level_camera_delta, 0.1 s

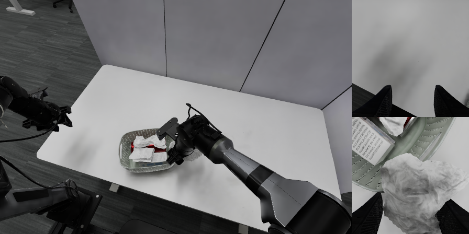R 19 576 226, -10 99 14, 70 -3 72, 52. L -399 533 307, 11 99 13, 94 -14 32, 41. Camera 703, 0 84 54, 100 0 0

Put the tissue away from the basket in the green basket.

R462487504502484500489 L500500500500500500499
